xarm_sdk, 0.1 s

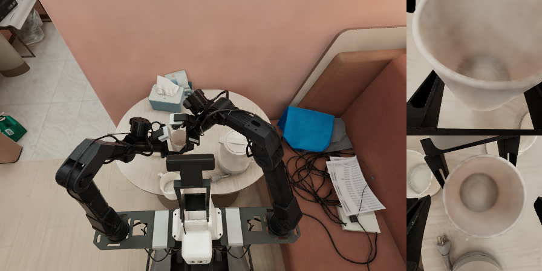R 275 48 227, 5 58 -81, 100 -3 3, 100. L 276 70 166, 20 -87 -45, -98 -20 -4, 71. Camera -162 -13 963, 52 -2 -86, -3 -100 0
right.set_servo_cartesian([275.4, 48.0, 226.6, 177.6, -35.7, 89.6])
right.set_gripper_position(844)
left.set_servo_cartesian([275.9, 69.6, 165.9, -175.3, -62.9, -82.5])
left.set_gripper_position(595)

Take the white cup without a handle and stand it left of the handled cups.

right.set_servo_cartesian([275.2, 16.5, 246.0, 177.2, -36.5, 88.9])
right.set_gripper_position(848)
left.set_servo_cartesian([271.5, 88.8, 162.2, -176.3, -62.9, -81.3])
left.set_gripper_position(483)
